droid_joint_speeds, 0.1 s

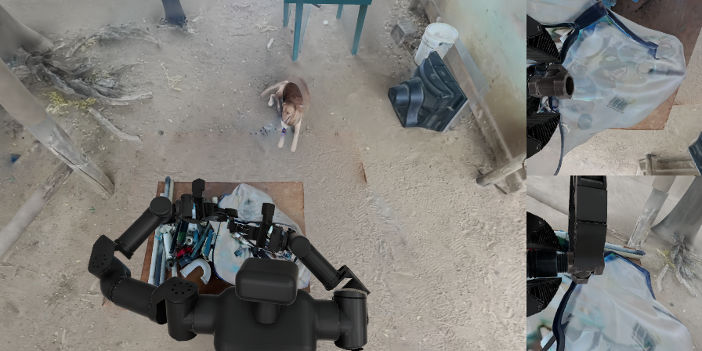R joints -19 -18 43 -114 -99 33 -46, 381 158 204, 38 74 -55, 20 -65 -74, 30. L joints -50 68 -55 -104 147 48 38, 418 169 216, 20 -59 -78, 5 -79 61, 57. Camera -86 -3 1465, 50 3 -87, 4 -100 -1

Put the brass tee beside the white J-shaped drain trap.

[0.00, 0.00, 0.00, 0.00, 0.00, 0.00, 0.00, 1.00, 0.01, -0.05, -0.02, 0.03, -0.05, -0.01, -0.02, 0.45]
